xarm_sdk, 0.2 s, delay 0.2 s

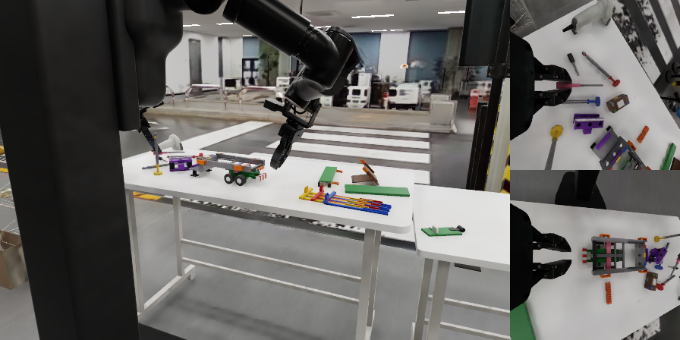R 447 -219 85, 5 41 -91, 99 -13 0, 20. L 537 360 65, 33 -31 -89, -70 -71 0, 17. Camera -728 -628 412, 89 37 -27, 39 -92 0
right.set_servo_cartesian([446.5, -218.7, 84.9, -179.9, -24.3, 82.4])
right.set_gripper_position(164)
left.set_servo_cartesian([537.3, 359.8, 64.7, -179.7, -27.0, -44.6])
left.set_gripper_position(139)

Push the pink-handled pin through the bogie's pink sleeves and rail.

right.set_servo_cartesian([446.5, -218.7, 84.9, -179.9, -24.3, 82.3])
right.set_gripper_position(165)
left.set_servo_cartesian([524.0, 330.4, 99.4, -181.3, -28.6, -44.9])
left.set_gripper_position(0)
